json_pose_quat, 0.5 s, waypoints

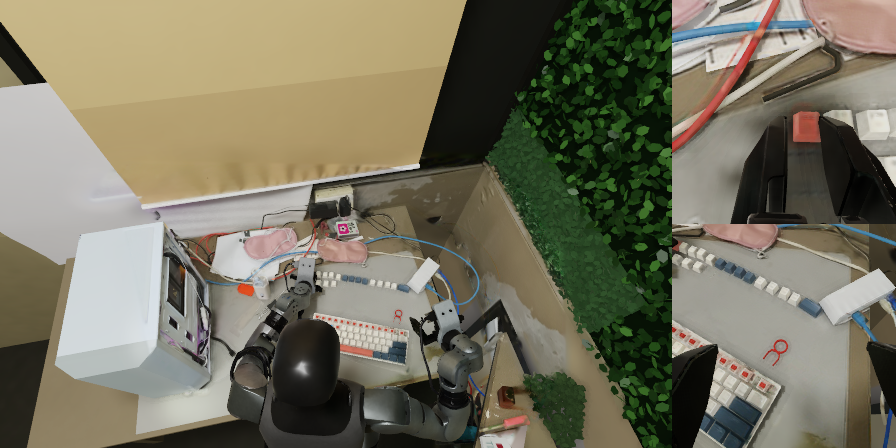R 241 -266 195, 71 36 -60, 42 -91 -5, 82. L 412 68 21, 75 -8 -66, -9 -100 1, 18. Camera -83 -43 1145, 52 3 -85, 7 -100 1
{"right": {"position": [0.241, -0.266, 0.195], "rotation": [0.118, -0.876, -0.181, -0.432], "gripper": 0.082}, "left": {"position": [0.412, 0.068, 0.021], "rotation": [0.025, 0.909, -0.037, 0.414], "gripper": 0.018}}

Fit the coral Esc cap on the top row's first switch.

{"right": {"position": [0.242, -0.266, 0.195]}, "left": {"position": [0.412, 0.067, 0.015], "rotation": [0.023, 0.909, -0.042, 0.413]}}
